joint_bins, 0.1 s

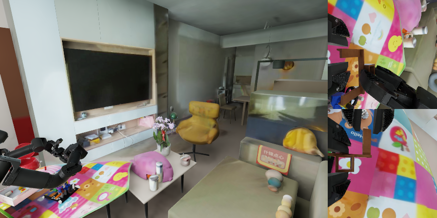R joints -55 -23 45 -83 -116 60 -59, 531 -1 199, 35 38 -85, 27 -92 -29, 34. L joints -42 36 -35 -87 21 34 -59, 551 86 209, 21 -81 -55, -95 -29 6, 29. Camera -243 -1218 1021, 89 39 -24, 41 -91 0

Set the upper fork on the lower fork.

128 128 128 128 128 128 128 0 129 128 129 128 128 126 130 92
